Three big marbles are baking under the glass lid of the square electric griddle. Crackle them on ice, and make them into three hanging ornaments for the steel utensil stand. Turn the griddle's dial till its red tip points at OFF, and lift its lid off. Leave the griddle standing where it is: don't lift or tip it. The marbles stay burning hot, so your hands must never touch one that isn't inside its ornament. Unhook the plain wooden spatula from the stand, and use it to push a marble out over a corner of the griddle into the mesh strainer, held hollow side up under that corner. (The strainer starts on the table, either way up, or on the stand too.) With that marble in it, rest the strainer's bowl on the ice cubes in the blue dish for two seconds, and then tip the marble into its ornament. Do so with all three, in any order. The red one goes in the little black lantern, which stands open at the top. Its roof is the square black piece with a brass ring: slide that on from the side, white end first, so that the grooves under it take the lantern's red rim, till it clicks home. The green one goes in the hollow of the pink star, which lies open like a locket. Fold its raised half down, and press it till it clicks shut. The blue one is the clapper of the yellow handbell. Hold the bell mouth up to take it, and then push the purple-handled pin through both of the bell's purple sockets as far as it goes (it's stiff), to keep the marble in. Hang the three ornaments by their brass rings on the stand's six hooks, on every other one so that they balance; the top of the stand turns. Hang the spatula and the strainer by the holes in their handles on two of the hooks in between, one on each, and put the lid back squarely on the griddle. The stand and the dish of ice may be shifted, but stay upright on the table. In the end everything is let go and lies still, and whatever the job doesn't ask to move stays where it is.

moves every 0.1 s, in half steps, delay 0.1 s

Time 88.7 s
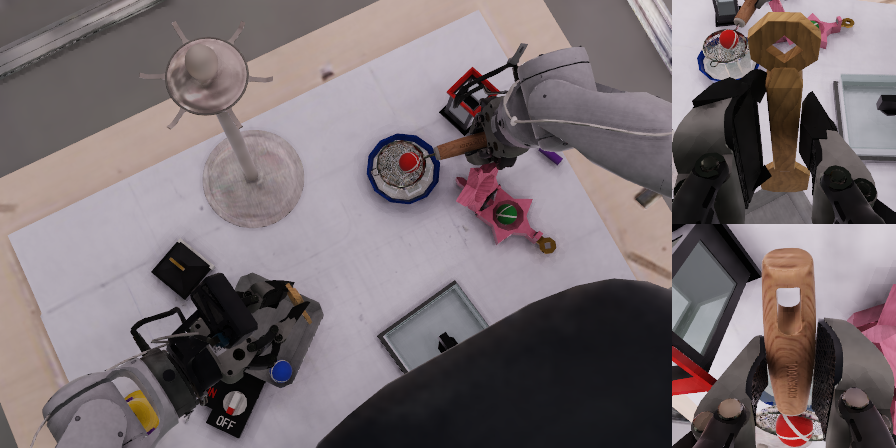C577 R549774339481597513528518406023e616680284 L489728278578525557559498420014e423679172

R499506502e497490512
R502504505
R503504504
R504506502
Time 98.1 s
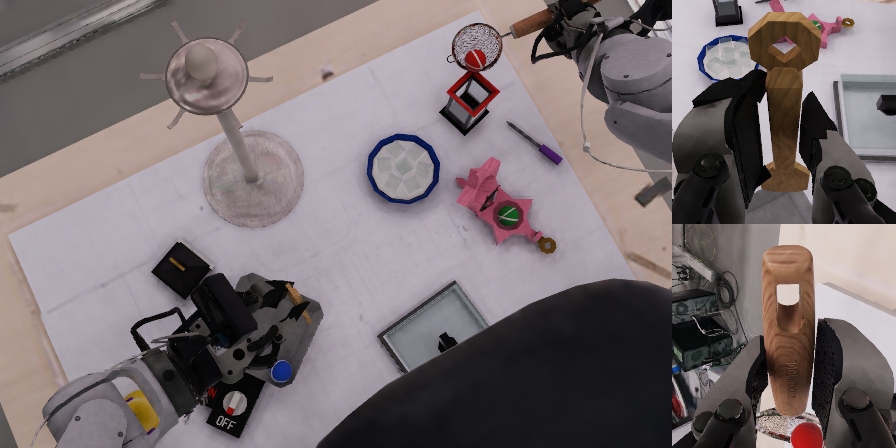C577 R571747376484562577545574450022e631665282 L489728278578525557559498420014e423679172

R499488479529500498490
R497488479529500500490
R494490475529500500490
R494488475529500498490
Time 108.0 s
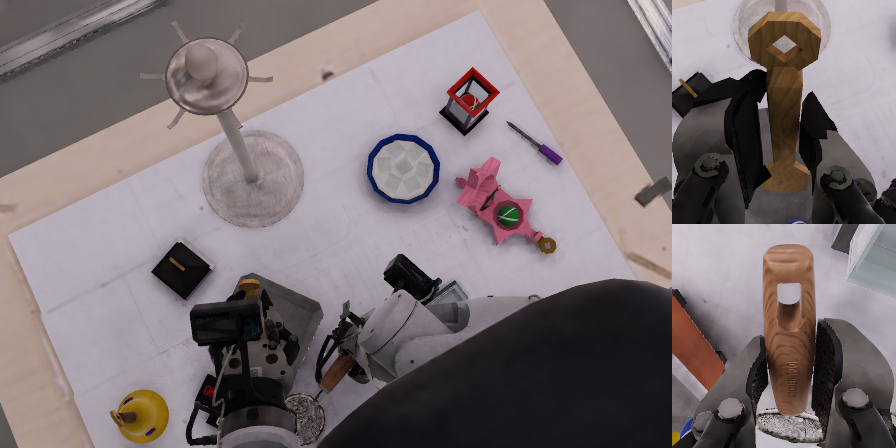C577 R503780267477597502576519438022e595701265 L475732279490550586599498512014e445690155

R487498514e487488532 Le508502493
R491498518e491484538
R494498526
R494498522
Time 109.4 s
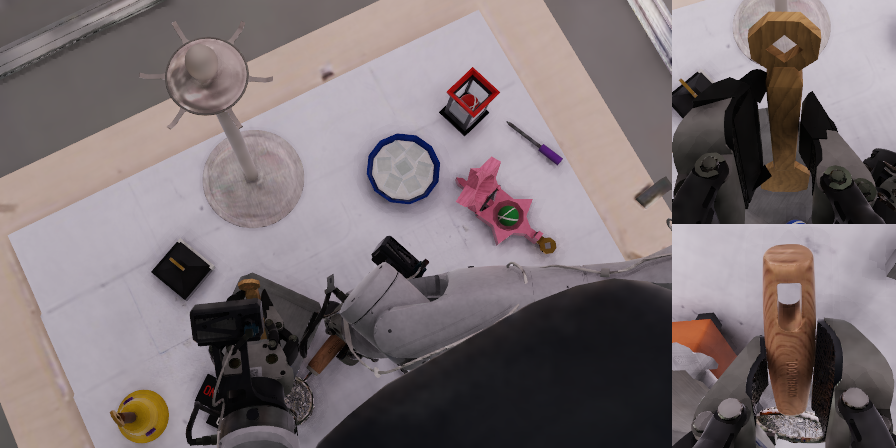C577 R500780272477597501576518437022e591697273 L475732279490550586599498512014e446690154

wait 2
L502514496
L503526493
L505536489
L505536489
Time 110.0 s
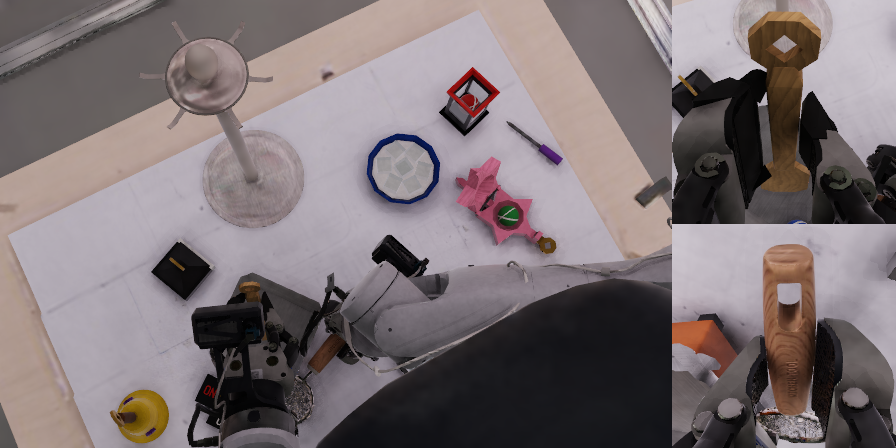C577 R500780272477597501576518437022e591697273 L475735278490549587599499513014e447690153

L509532486
L509526485501502498490
L511516481
L508508477
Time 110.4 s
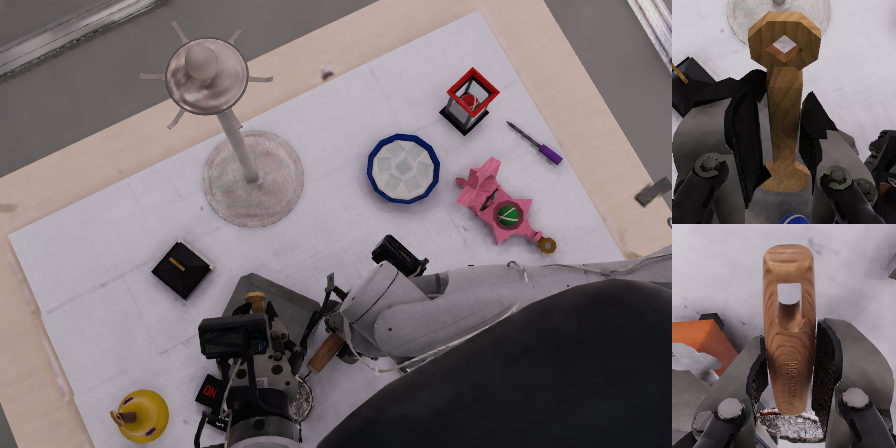C577 R500780272477597501576518437022e591697273 L477740276491549587599498512014e448690152

L508504477
L510500478
L510502478
L510500483
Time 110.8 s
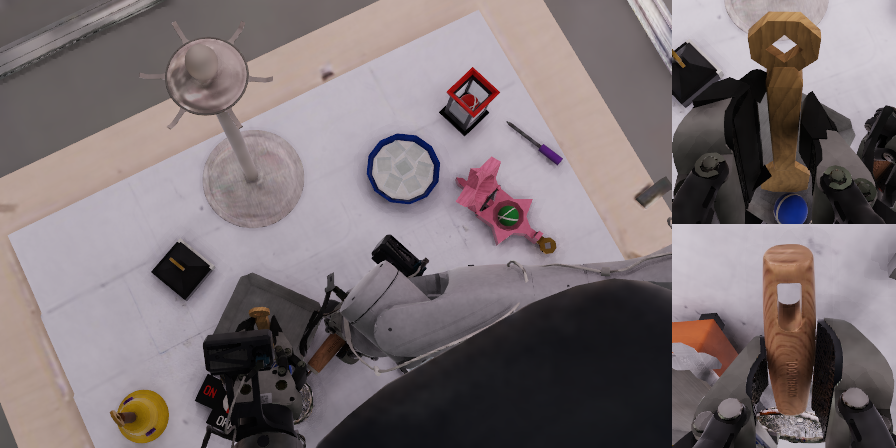C577 R500780272477597501576518437022e591697273 L478740272491549587599498512014e448688149

L508502484
L507500486
L508500484
L509500485
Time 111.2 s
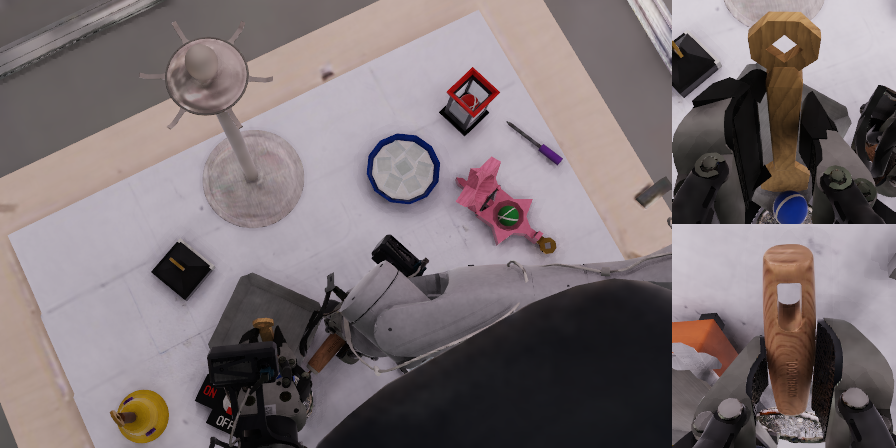C577 R500780272477597501576518437022e591697273 L479741269491549587599498512014e448687147

L507500490
L503500495
hold
hold
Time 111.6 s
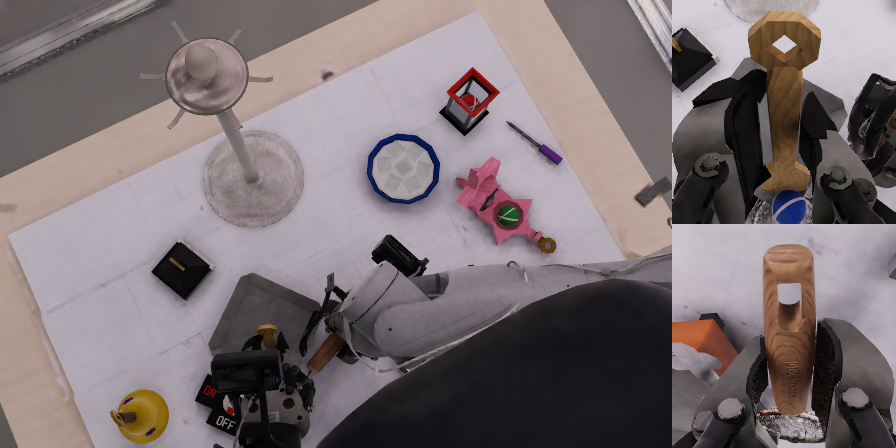C577 R500780272477597501576518437022e591697273 L480741267491549587599498512014e448686146

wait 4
L504500497
L503500493
L505500489
L505500489
L503500493
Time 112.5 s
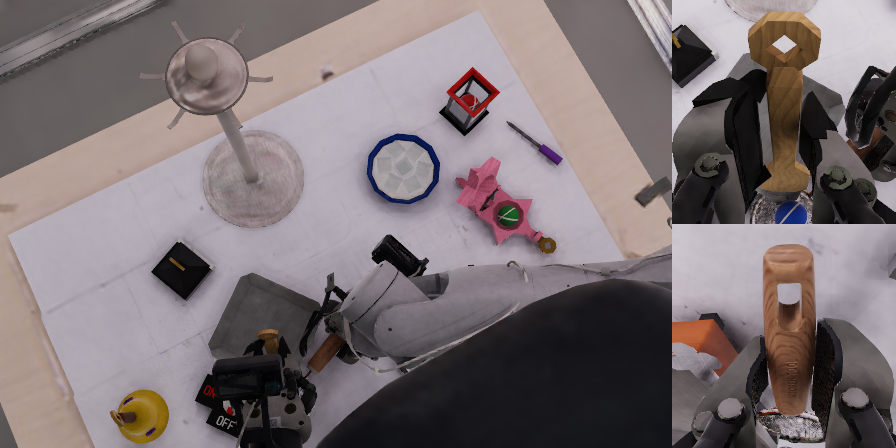C577 R500780272477597501576518437022e591697273 L481741266491549587599498512014e448686145

hold
hold
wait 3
R508500479 L496474509
R516500457 L494448517
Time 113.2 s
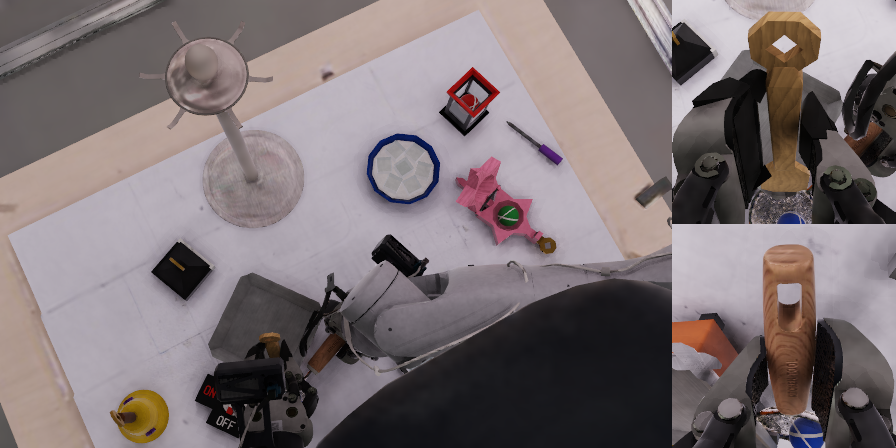C577 R500780272477597501575519437022e593697272 L481739265491550586599498512014e447685145

R534482456511500505490 L492428527502504501490
R546462469520498509490 L488424530504506502490
R555434495521500512490 L477422553513518502490e465492519
R560418517519502511490 L470426577517530501490e453488529
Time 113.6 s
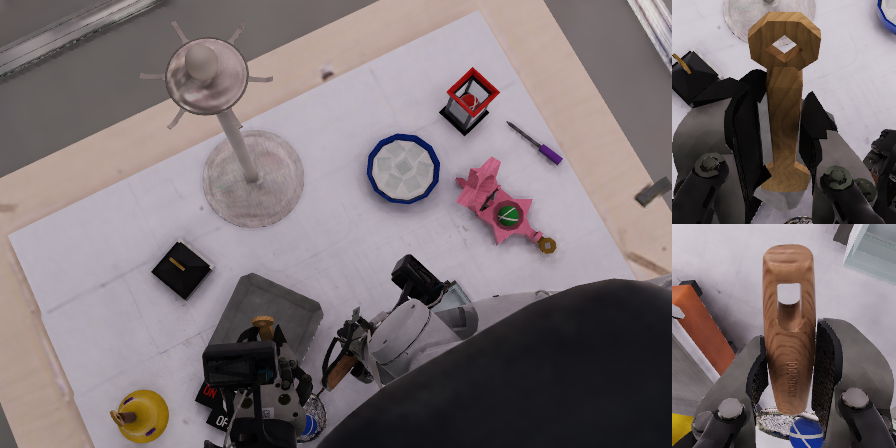C577 R507772266471595512574530439022e602695271 L480726272498547588600497504014e441684149

R557410543517504510490 L449428589518532504490
R552412553513504510490 L444426595519534502490
R544416570511508510490 L437426592517532501490
R540422579510510507490 L435422586515532501490
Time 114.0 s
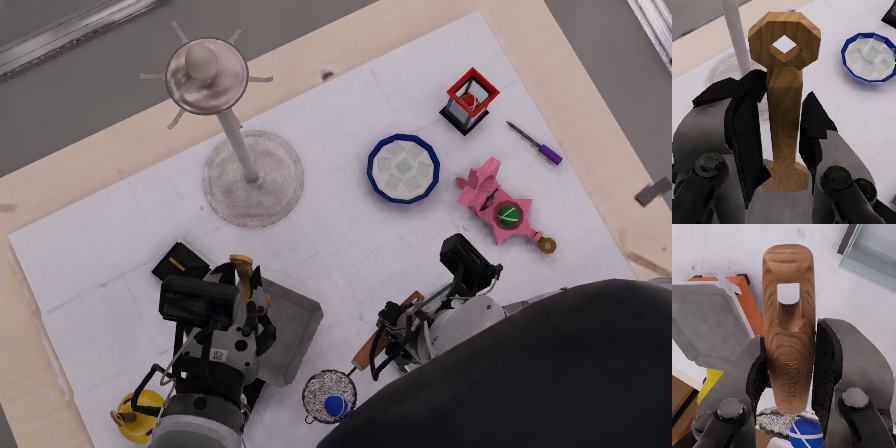C577 R517754276464591521569541440022e616687274 L473712288522537590597497477014e431681157

R529440578506510505490 L443428570513526502490
R522456570505510504490 L447436557511520501490
R519464567503510504490 L458442547510520498490
R514476546503506504490 L466460535507512499490
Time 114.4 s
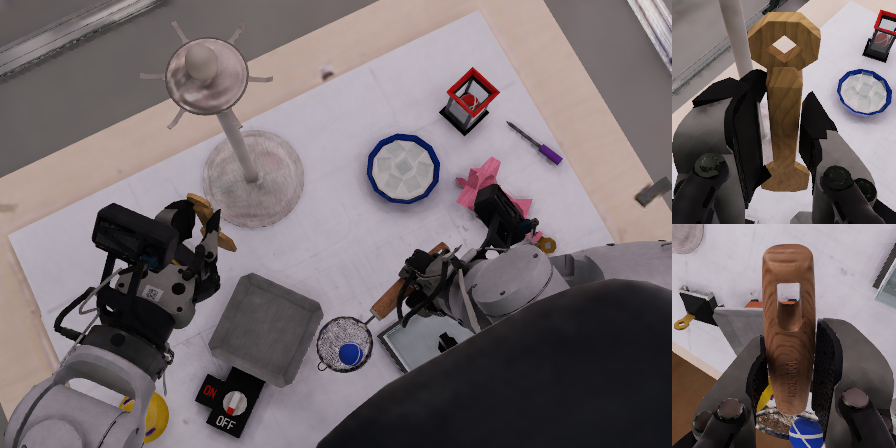C577 R522744289463589526563545437022e623679277 L465700299540530586591497458014e424679167

R513486553502508501490e511488501 L481470535506510501490
R516492560497512501490e510488502 L495472539505516498490
R520492576497514501490 L496466547506518496490
R515496552500508500490 L494478532504510497490
